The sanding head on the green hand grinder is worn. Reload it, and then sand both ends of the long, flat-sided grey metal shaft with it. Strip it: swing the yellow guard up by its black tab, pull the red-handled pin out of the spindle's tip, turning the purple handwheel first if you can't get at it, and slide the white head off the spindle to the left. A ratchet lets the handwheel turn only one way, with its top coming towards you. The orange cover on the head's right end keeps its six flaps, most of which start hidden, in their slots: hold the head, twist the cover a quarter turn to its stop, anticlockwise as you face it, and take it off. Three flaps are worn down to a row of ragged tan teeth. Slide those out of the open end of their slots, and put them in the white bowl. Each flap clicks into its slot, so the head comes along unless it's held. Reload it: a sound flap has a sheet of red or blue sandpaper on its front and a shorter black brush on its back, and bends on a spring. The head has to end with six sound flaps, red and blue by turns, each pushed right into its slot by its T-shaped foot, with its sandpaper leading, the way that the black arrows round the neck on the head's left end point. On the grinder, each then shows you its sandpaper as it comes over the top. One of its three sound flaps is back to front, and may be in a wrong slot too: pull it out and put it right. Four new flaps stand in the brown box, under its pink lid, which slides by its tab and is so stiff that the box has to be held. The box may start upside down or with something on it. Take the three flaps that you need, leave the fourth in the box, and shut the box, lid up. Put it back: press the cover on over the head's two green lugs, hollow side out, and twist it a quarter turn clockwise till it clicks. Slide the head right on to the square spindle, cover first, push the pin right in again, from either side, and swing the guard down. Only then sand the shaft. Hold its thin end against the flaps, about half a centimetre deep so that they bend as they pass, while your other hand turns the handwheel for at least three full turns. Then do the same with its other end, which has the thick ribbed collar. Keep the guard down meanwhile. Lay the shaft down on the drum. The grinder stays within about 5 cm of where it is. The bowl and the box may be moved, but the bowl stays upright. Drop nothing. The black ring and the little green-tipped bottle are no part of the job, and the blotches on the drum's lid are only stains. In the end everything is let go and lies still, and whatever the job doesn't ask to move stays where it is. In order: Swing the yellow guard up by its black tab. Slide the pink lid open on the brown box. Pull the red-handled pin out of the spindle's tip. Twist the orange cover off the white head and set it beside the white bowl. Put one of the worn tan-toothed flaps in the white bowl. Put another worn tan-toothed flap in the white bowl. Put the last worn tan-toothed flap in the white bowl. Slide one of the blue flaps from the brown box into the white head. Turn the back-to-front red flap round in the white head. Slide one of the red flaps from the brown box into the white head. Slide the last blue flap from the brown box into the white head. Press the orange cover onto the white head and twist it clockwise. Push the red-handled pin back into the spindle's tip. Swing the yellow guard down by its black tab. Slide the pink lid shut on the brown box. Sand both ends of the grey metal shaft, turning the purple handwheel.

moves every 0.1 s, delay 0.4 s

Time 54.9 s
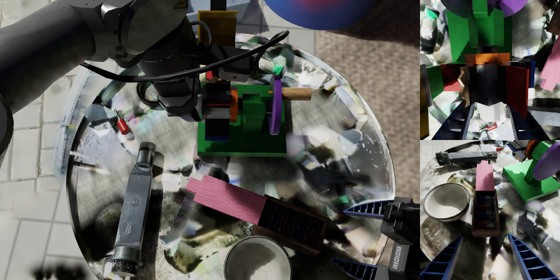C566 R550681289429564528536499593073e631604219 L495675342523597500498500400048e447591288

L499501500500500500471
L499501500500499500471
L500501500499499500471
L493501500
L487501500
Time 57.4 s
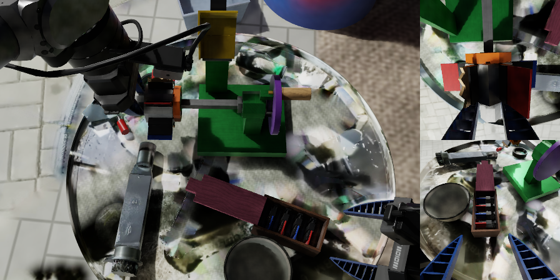C566 R550681289429564528536499593073e631604219 L471676343522598499498499400030e432590285

L492498499
L491498499
L492499499
L493499498
L493499498
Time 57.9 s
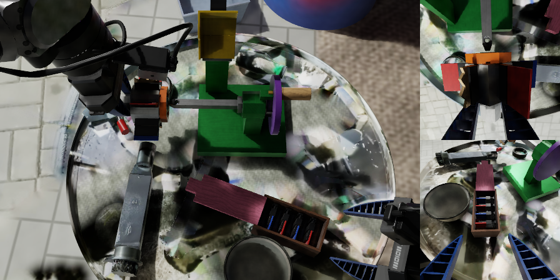C566 R550681289429564528536499593073e631604219 L465676343522598499498499400030e429590284

L494499499
L494496495
L495493491
L494491490
L496492492
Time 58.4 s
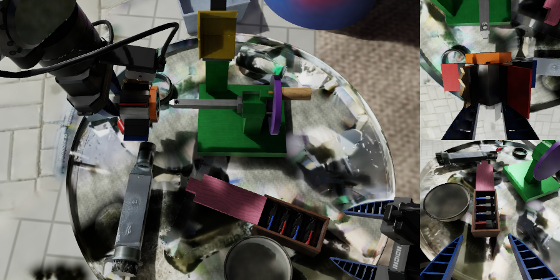C566 R550681289429564528536499593073e631604219 L462675342522598499498499400030e426589283

L498495497
L500498501
hold
hold
R495496501500499499500 L502498497502500496490
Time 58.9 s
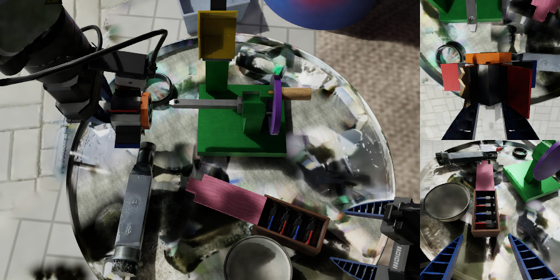C566 R550681289429564528536499593073e631603219 L459672338522598498498499400030e421586280

R490493502501497498500 L505498493503499492490
R490493502502497499500 L504499491502499493490
R490493502501497499500 L505498490502499492490
R489493503501497498500 L508497489503499490490
R490493503502497498500 L505498491503499492490
R490493502501496498500 L506499490503499492490
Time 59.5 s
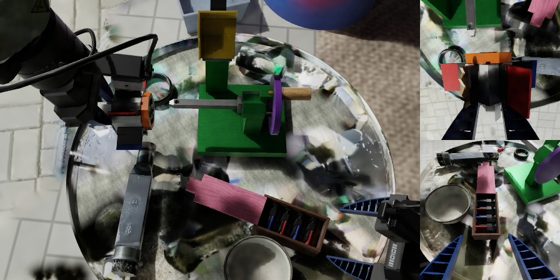C566 R548679290429565527535498594073e631603221 L460672336528596501499502400030e417586277

R489492502501496498500 L507497488503498490490
R489492503502497499500 L505498489502499491490
R488493501501497499500 L505498490503499491490
R487492502501496498500 L507498489503498490490
R489492502502497499500 L505499490502499492490
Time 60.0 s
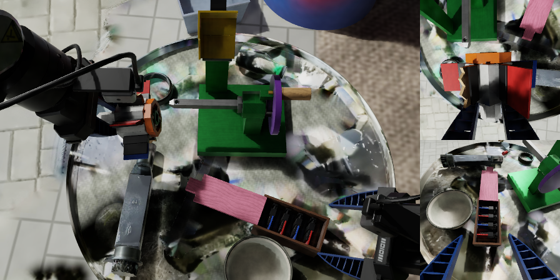C566 R544677291431568525530496595073e631603225 L464671332542590508501508400030e408586270

R489492502502497499500 L506499490503499491490
R488492502501496498500 L507498489503498489490
R488492503501497499500 L504500490502499492490
R488492503502497499500 L505499490502499492490
R487492502502496498500 L508498489503498489490
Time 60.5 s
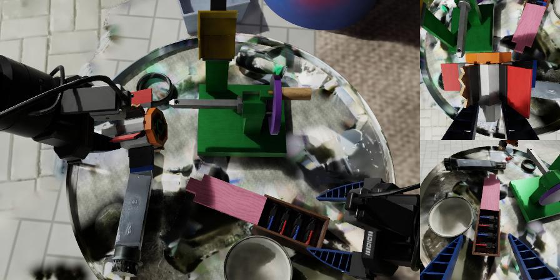C566 R539673292432569523525493596073e630604229 L467670327556582513504513401030e400587263

R489493502501497499500 L505500490502498492490
R489493502501497499500 L504501489502498492490
R488492502501497498500 L507499489504499489490
R488492502502497499500 L504502489502499492490
R488492502502496499500 L504501490501498492490
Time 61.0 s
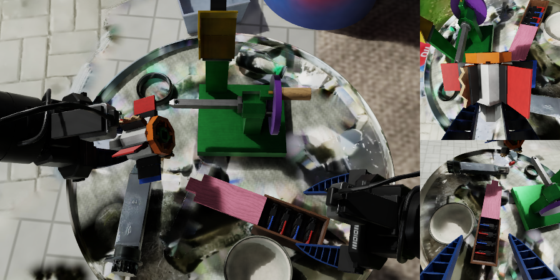C566 R534670293433571521520490597073e629606234 L470669321569570519509517402030e395590256

R488493502501496498500 L507499489503498489490
R490493503501497499500 L505502490502498491490
R490493503501497499500 L504503489501498492490
R488493503501497498500 L506500489503499490490
R489493503502497499500 L506502489501499491490
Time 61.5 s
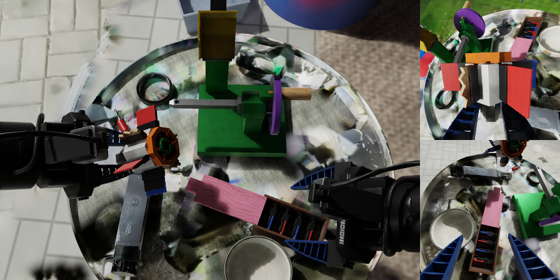C566 R529667294434573519514488598073e627607240 L473669317579557524514522403030e391594250

R489492503502497499500 L506502489501499491490
R489492503501497498500 L507500488503499490490
R490493503501497498500 L505501489502499491490
R490493503502497498500e491507512 L505501490501499492490
R488493503502497498500e490507514 L505500491502498491490
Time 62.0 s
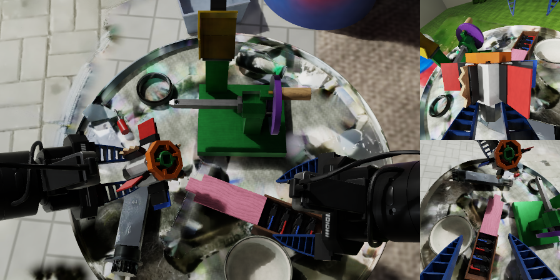C566 R525663295435574517509485599073e623609246 L476670312586543528519524405030e389601245

R488492503501497500500 L504501492501499493490
R490492503501497499500 L502501496500499497490
R489492503501497498500
R489493503501497499500 L501498500
R490493503501497499500 L501498500
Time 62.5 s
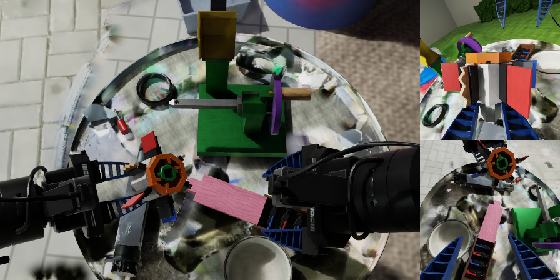C566 R520660296437576515504483598073e619611252 L479670307591528532525526407030e388609241

R489493503501497498500 L501498500
R489493502501497498500 L501498500
R489493502502497498500 L501498500
R488493503502497498500
R490494503501497499500
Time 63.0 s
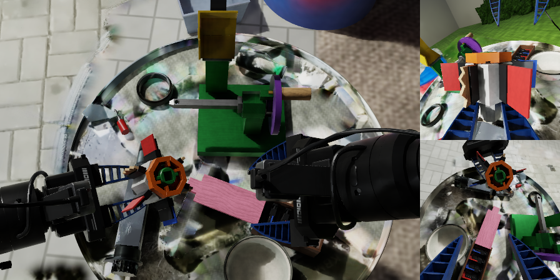C566 R515657298439578514498482598073e615611259 L479671306591527532526526407030e388610240

R490493503501497499500
R489492502501497498500
R490493502501497498500e491487512
R489493502501497498500e491485511
R490493504502497498500
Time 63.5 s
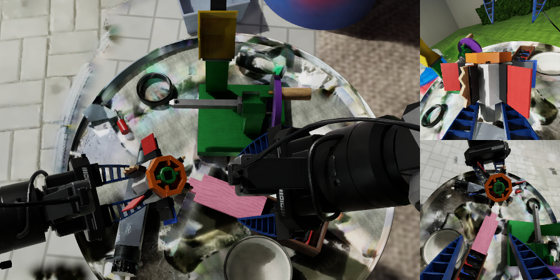C566 R510653299441580513493479598073e610609265 L479670306591526532526526407030e388610240

R490494502501497499500
R490494502501497498500
R489492502501497497500e488485511
R490493502501497498500e491484509
R490494503501497499500
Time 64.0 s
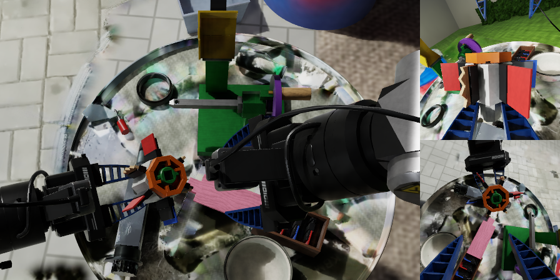C566 R505650300443581511487478597073e605605270 L479670306591526532526526407030e388611240

R489494503501497498500
R490494502501497498500
R490494501501497499500e491486506
R491496501501498499500e492485506
R493497504501498498500
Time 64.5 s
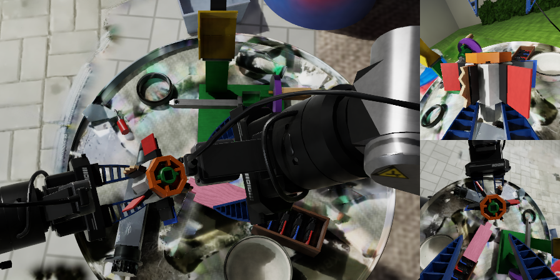C566 R501647301445583510482477596073e599600275 L479670306591526532526526407030e388611240

R492497503
R492499501501498499500
R493501500e494491503
R494502501e494490503
R496501502500499499500
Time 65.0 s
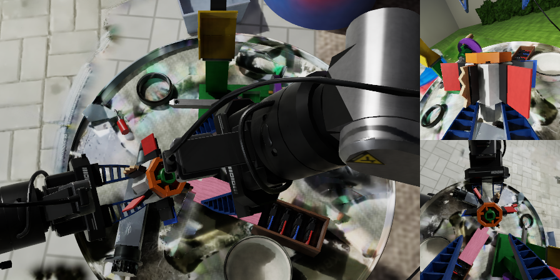C566 R497644302447584509477476594073e595595278 L479670306591526532526526407030e388611240

R496501502
R494501501500499499500
R496501500
R497502500
R497504500e498495501
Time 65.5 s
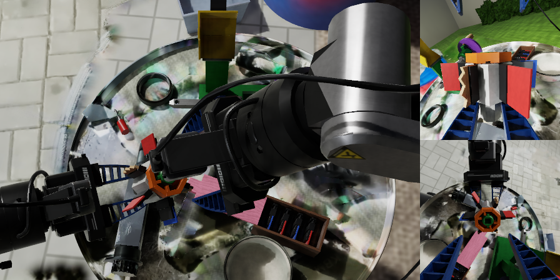C566 R494645303447585508475475594073e592593279 L479670306591526532526526407030e388611240

R496504500e497494501
R497503501
R497503502
R496504501
R496504500
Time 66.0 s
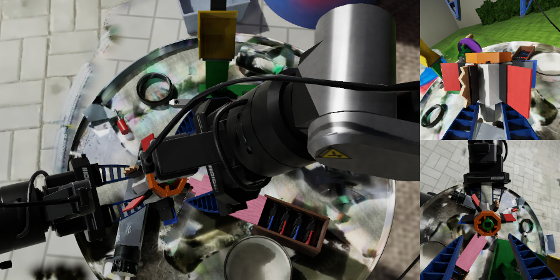C566 R492646303448585508474475593073e590592280 L479670306591526532526526407030e388611240

R497503500
R498502500
hold
hold
hold
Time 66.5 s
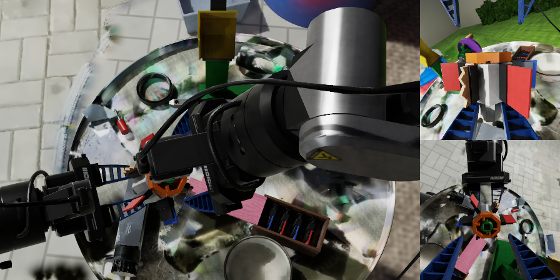C566 R491647303448585508474475593073e589592280 L479670306591526532526526407030e388611240

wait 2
R496507502501500499500
R492513503
R492512501
R494510501
R495508501
R496507500
R497506500
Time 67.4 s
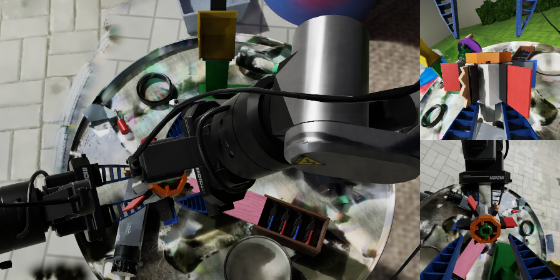C566 R488651304449585509474475593073e587593281 L479670306591526532526526407030e388611240

R497506500
R497506500
R497506500
R498504500
R499502500
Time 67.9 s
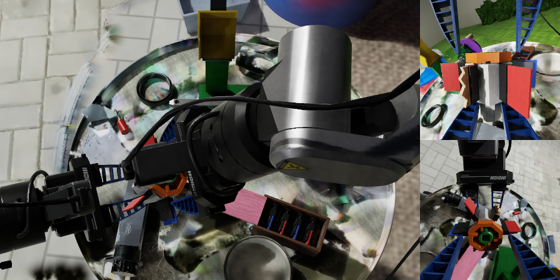C566 R486655305449585509474475593073e584595282 L479670306591526532526526407030e388611240

hold
R500500500500500500460
R500500500500500500460
R500500500500500500460
R500500500500500500460
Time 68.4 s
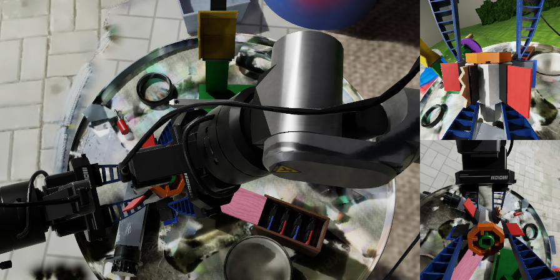C566 R485656305449586509474475593073e583596282 L479670306591526532526526407030e388611240

R500500500500500500460
R500500500500500500460
R500500500509484498490
R500500500518468496490
R500500500521465496490
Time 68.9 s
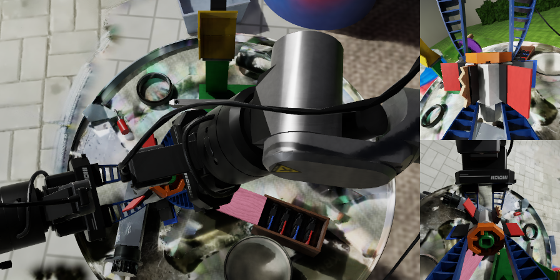C566 R485656305449585509474475593056e583596282 L479670306591526532526526407030e388611240

R500500500521465496490e503506499
R501500499521465496490e503507499
R500500499520465497490
R500499499521465497490
R501500499521466496490
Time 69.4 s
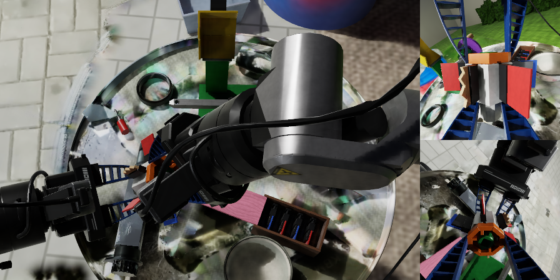C566 R485657305449586508436456563056e584596282 L479670306591526532526525407030e388611240

R501500499521465496490
R501500500521465496490
R501500500511481497490e501505499
R501501499502496499490e500506500
hold
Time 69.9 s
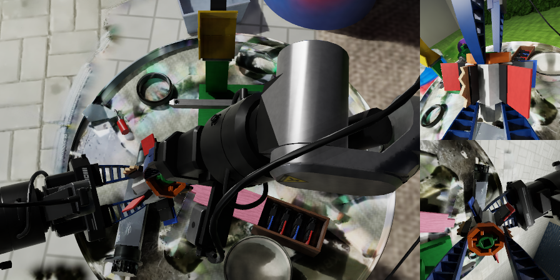C566 R485656305449586509414450490056e585598282 L479670306591526532526526407030e388611240

hold
hold
hold
R505493499
R509486498
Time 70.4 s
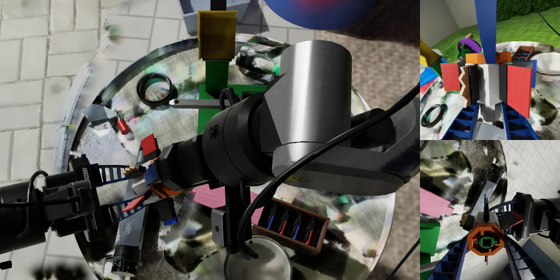C566 R485657305449586509418455463056e586598281 L479670306591526532526526407030e388611240

R511484493501496497490
R511486489502493494490 L498501501
R506487485502490492490
R503489481502487489490
R500490479503486488490
R501491479503486489490
R501495479503486489490e479471502
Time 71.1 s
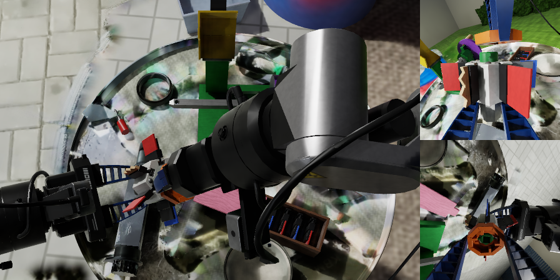C566 R489652301454589505419461457056e586594281 L479670306591526532526525407030e388611240

R501498479503486488490e476468501
R503501481503486487490
R502505480503486488490
R501517481502487489490
R501527482502488490490e476489499
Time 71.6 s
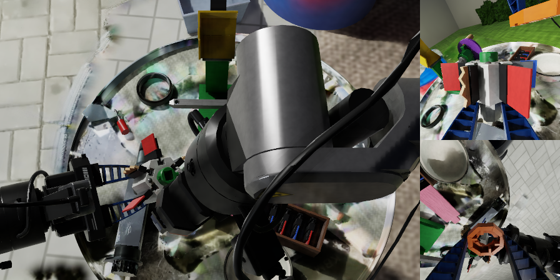C566 R491649289473596499426479436056e577584283 L479670306591526532526526407030e388610240

R502525487501492493490e481486497
R503526494501495495490
R502531496501496497490
R501536493500496497490
R501522494500498498490e490500500
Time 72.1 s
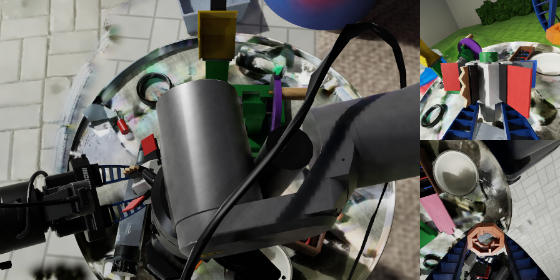C566 R492657279492600499440494420056e564579284 L479670306591526532526526407030e388610240

R501522496500499498490e490500500
R501529500
R501536497500499498490
R501522498
R500522499500499499490
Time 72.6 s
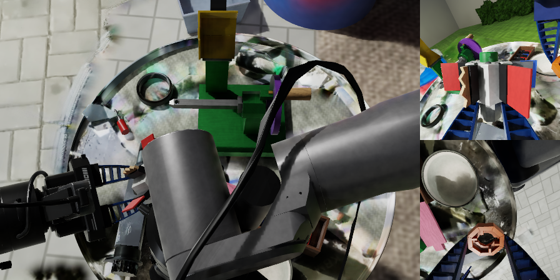C566 R493671276497600500445498417056e559581284 L479670306591526532526526407030e388610240

R499526500
R501527497
R501521499500500499490
R500517500
R500514500
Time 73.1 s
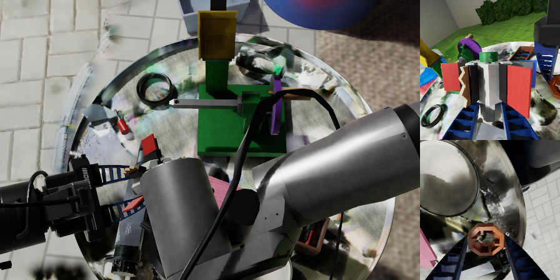C566 R493684276499600501447500415056e555587285 L479670306591526532526526407030e388610240

R500508500
R500507501
R499507501
R499507501
R499507501e501509500
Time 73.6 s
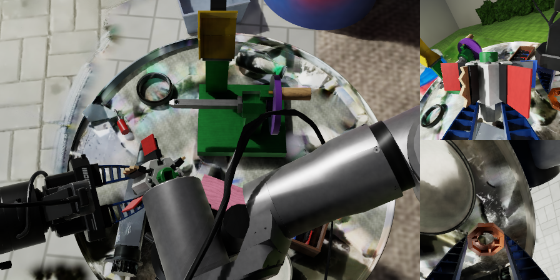C566 R493694275500600501447501415056e553593285 L479670306591526532526526407030e388610240

R500507501e501509500
R499506499
R499504501
R499503501
hold
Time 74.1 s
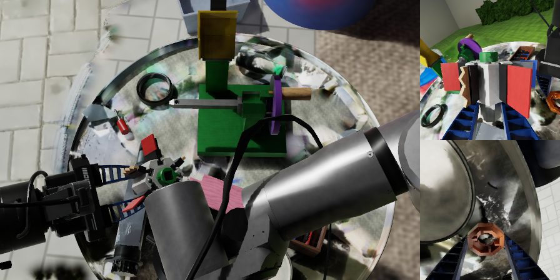C566 R493697275500600501447501415056e552595285 L479670306591526532526526407030e388610240

hold
hold
R499500501500499500515
R499500501500499500515
R500500501500500500513
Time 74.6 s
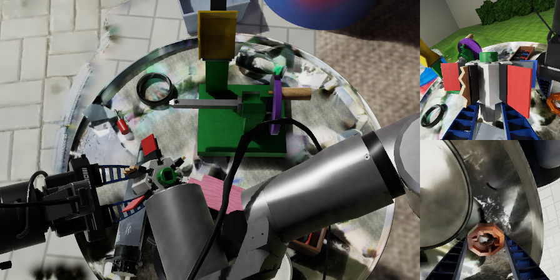C566 R493699275500600501447501415056e552597285 L479670306591526532526526407030e388610240

hold
hold
hold
hold
R500482501
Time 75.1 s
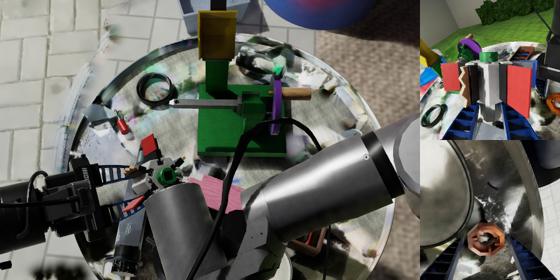C566 R493699275500600501448501415069e553596285 L479670306591526532526526407030e388610240

R500464502499501501500
R497449507499503503500
R498444509499504504500
R498443515498507506460
R499445519497510508460
R500456524496513510463
R500467525494514512482
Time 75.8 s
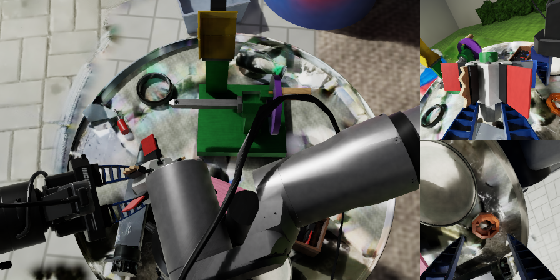C566 R494684276499600497445497417070e557589285 L479670306591526532526526407030e388610240

R501477525493515512493
R501482526493515511500
R501486522494513510500
R501489519495511508500
R501494510490528501500
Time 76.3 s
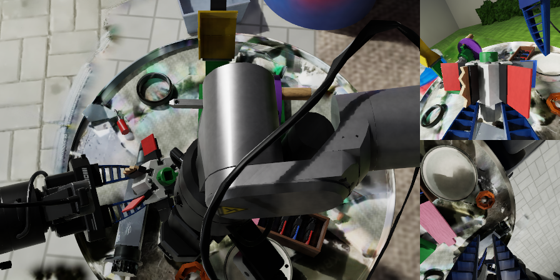C566 R494663285482598490431480430020e572581284 L479670306591526532526526407030e388610240

R500497504484546495500
R500499501483549493500
R500499502484549493500e497499501
R501499507489530498500e504508500
R499499510494512505500
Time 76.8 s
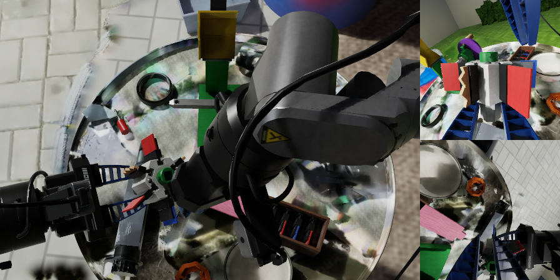C566 R494657293467593486412464468019e581583282 L479670306591526532526526407030e388610240

R501499518495511509500
R502498522494513510500
R503498523493514510500
R502498523493514510500
R502496522493513510500
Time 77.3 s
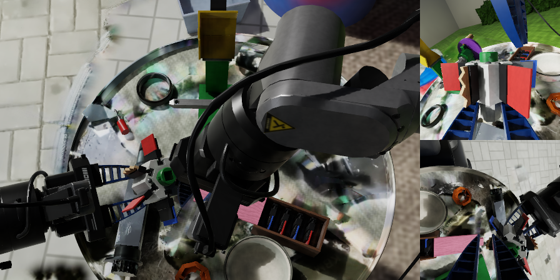C566 R494657296461591485411467530019e582584282 L479670306591526532526526407030e388610240

R502494519495511508500
R502494516496509507500
R501496508498505504500e505509498
R499502506499503502500
R495503503
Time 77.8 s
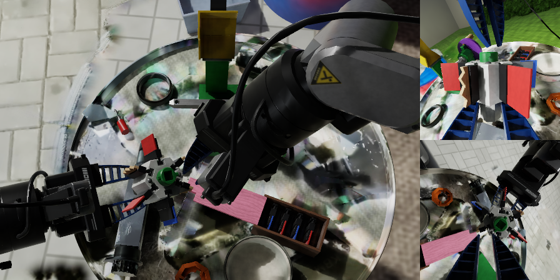C566 R494656306443581486427458553019e589591280 L479670306591526532526526407030e388610240

R494504503499502501500
R495504504499502501500
R496505503499502501500
R496504503
R496504503499501501500
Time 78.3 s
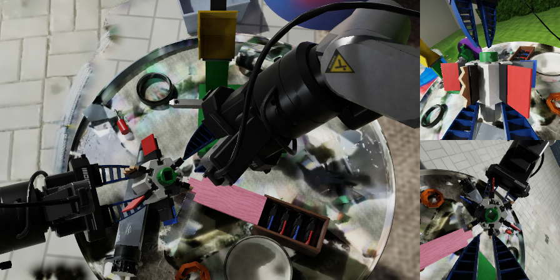C566 R493656310437577487434456560019e591595279 L479670306591526532526526407030e388610240

R497503502
hold
hold
hold
R496505501
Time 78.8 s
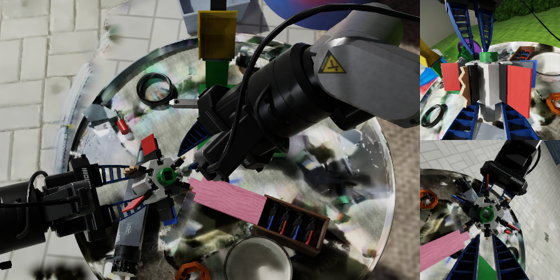C566 R492658312436576488436455563019e590596280 L479670306591526532526526407030e388610240

R493510502501500501500
R492513502
R492513501
R495508501
R499503500
R500500500500500500481
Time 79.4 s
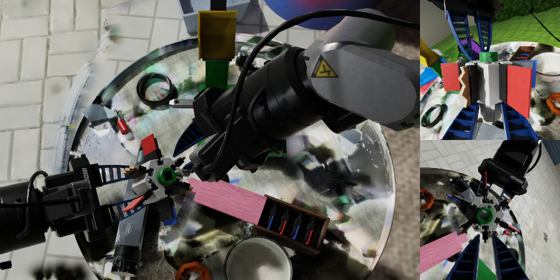C566 R489660313435575489437454562019e588598280 L479670306591526532526526407030e388610240

R500500500500500500481
R500500500500500500492
R500500500500500500492
R500500500500500500492
R505493499
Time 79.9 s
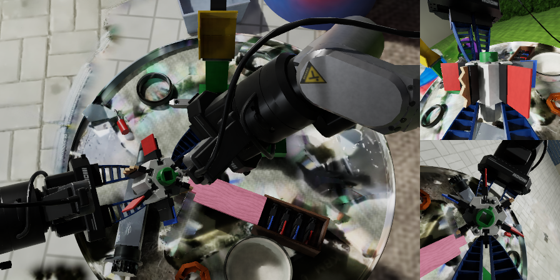C566 R488663313435575489437454562008e587599281 L479670306591526532526526407030e388610240

R510485498
R513479499
R512479499
R512479499
R512479498
R517489489502498498492
R522498479504495496492e521497489
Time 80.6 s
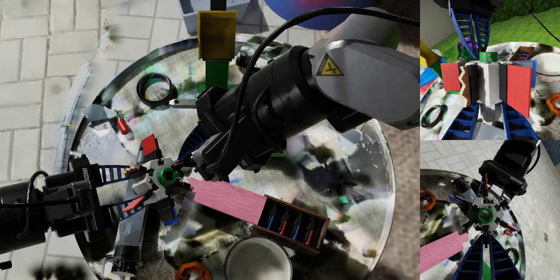C566 R491658312435575488437455563008e590597280 L479670306591526532526526407030e388610240

R522509474504494495492e520502489
R519516473504494495492
R517519473504494494492
R511512482502496496492
R511512482502496497492
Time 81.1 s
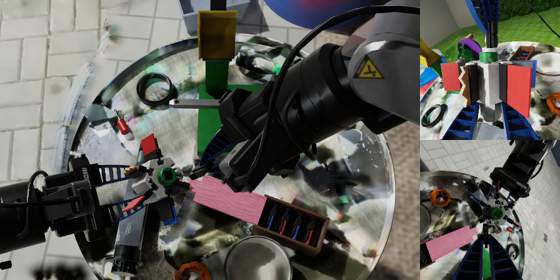C566 R500653306438578488432455558008e597593276 L479670306591526532526526407030e388610240

R516517478504495495492
R519521472503494494492
R511512482502496497492
R511513483502496497492
R515517479503494495492
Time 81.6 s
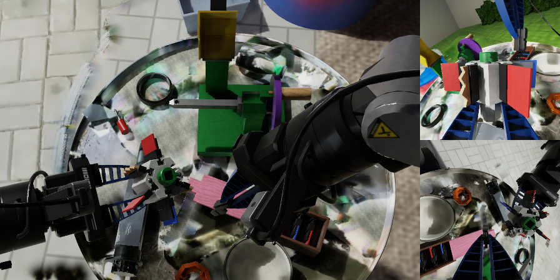C566 R507661296446583488424457549008e603593272 L479670306591526532526526407030e388610240

R518521472503494494492
R511513482502497496492e507507494
R507518488501497498492e504514496
R504525492
R505527488500498499492
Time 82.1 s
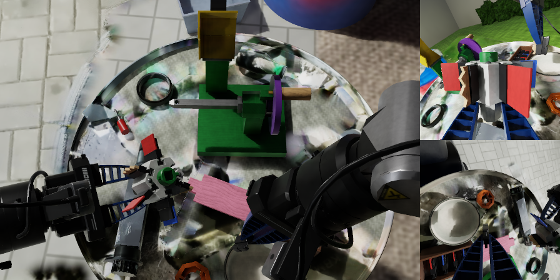C566 R514669285454588488417461539008e607594269 L479670306591526532526526407030e388610240

R504522490500498498492
R502512494
R500509497
R500511499
R500512499
